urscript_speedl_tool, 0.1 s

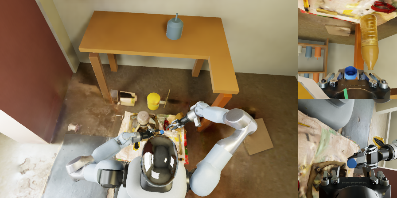R 174 1246 532, -71 68 -17, -67 -73 -12, 58. L 116 1295 522, 92 27 29, -31 1 95, 30. Camera 1568, 1 84 54, 100 -1 0

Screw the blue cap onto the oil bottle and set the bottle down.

speedl(in_tool([0.000, 0.000, 0.000, 0.07, 0.06, -0.13]), a=5) # right
rq_move(114) # right
speedl(in_tool([-0.022, 0.003, 0.018, 0.02, -0.02, 0.02]), a=5) # left
rq_move(255) # left
